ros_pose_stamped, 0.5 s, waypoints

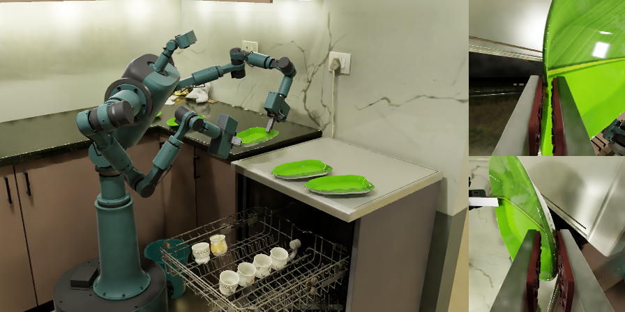R 353 20 87, 44 75 -49, -24 -43 -87, 8. L 467 216 88, -30 -51 -80, -40 -70 60, 5. Camera 520 -1715 671, -10 93 -34, 99 10 0
right_pose: {position: {x: 0.3533, y: 0.0196, z: 0.0875}, orientation: {x: -0.834, y: 0.224, z: -0.133, w: 0.486}}
right_gripper: {position: 0.0084}
left_pose: {position: {x: 0.4672, y: 0.2159, z: 0.0879}, orientation: {x: 0.918, y: -0.244, z: -0.084, w: 0.303}}
left_gripper: {position: 0.0045}

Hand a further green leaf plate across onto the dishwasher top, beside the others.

right_pose: {position: {x: 0.3533, y: 0.0196, z: 0.0874}, orientation: {x: -0.834, y: 0.225, z: -0.134, w: 0.487}}
right_gripper: {position: 0.0000}
left_pose: {position: {x: 0.4697, y: 0.2203, z: 0.0946}, orientation: {x: 0.917, y: -0.244, z: -0.084, w: 0.303}}
left_gripper: {position: 0.0280}
